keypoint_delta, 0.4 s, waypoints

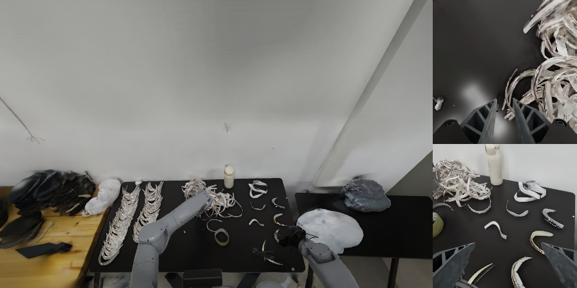R 330 1090 435, -35 60 72, 91 2 42, 78. L -155 1204 601, -27 94 20, 60 0 80, 19. Camera 1277, -1 71 71, 100 2 0

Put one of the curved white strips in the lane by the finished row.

L501502503496499496503499502
